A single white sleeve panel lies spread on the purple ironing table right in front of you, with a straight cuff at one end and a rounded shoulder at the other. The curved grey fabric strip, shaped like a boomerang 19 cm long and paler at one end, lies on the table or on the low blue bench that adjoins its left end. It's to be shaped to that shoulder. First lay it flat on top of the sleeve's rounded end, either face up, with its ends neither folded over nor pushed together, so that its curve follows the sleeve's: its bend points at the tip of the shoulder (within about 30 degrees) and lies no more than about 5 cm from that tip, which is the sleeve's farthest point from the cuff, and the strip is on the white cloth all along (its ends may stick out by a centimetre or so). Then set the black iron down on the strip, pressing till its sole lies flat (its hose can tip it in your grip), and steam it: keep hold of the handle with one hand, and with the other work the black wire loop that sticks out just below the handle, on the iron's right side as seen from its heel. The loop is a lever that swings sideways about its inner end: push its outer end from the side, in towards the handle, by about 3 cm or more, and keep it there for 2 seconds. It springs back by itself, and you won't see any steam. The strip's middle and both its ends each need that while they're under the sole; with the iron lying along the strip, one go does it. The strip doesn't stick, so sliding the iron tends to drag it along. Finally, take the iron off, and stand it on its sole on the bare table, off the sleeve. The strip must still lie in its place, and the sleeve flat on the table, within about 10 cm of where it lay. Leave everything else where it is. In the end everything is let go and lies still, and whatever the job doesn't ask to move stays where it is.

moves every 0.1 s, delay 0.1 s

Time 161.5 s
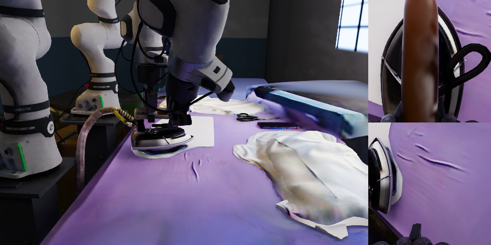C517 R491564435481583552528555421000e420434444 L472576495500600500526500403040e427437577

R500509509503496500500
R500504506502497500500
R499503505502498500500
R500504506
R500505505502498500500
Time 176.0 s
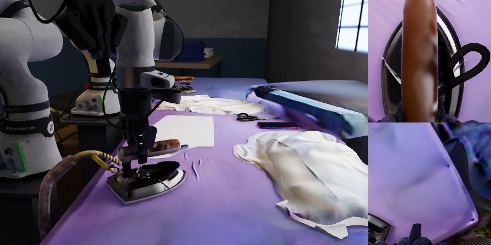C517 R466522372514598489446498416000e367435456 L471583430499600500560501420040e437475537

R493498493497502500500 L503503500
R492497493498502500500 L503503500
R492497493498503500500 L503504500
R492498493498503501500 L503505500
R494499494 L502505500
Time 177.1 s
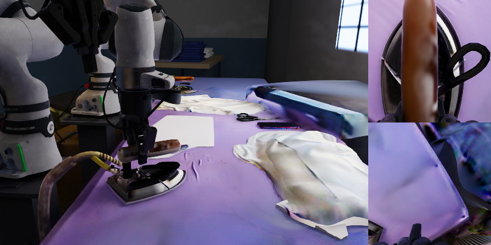C517 R462520369514598484441495419000e366435459 L471583430499600500560501420040e437475537

L502505500
L502505500
L502505500
L502505500
L502505500
L502505500
L502505500
L502505500
L502502500500499499531
L502499500500499499531
L502500500500499499531
L500500501500500500523
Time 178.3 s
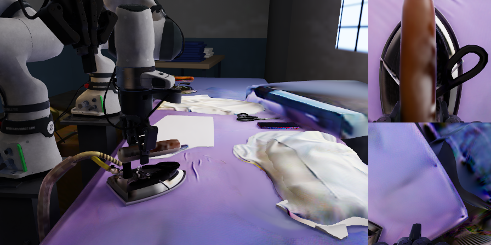C517 R462520368513598484441494419000e366435459 L472583429500600500561500421052e437475537

L499484501500500501514
L499468501
L498456503
L497460503
L497465501
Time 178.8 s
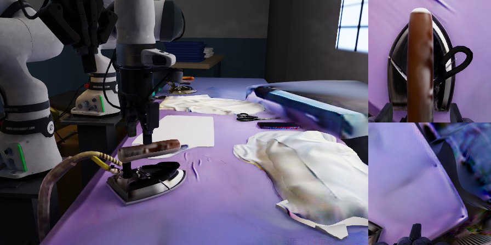C517 R462520368513598484441494419000e366435459 L472569429500600500561500421071e436470540

L498464500
L498478501
L497495502
L497507500
L498504499
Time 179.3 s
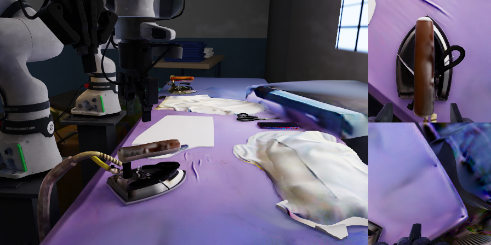C517 R462520368513598484441494419000e366435459 L472558430500600500561500421071e435466542

hold
L498500501
hold
hold
hold
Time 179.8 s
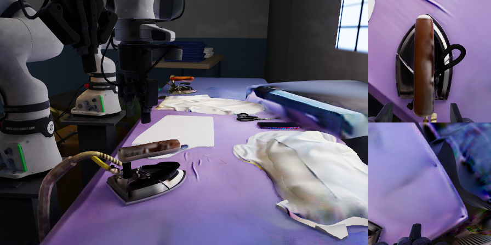C517 R462520368513598484441494419000e366435459 L472558429499600500561500421071e435467542

hold
hold
hold
hold
hold
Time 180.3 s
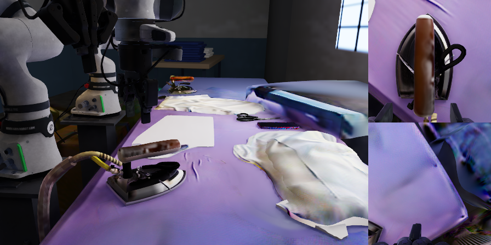C517 R462520368513598484441494419000e366435459 L471558430499600500561500421071e435467542

hold
hold
hold
hold
hold
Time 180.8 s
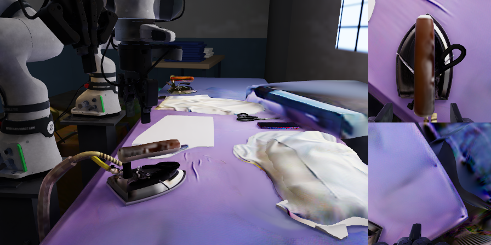C517 R462520368513598484441494419000e366435459 L471558430499600500561501421071e435467542

done
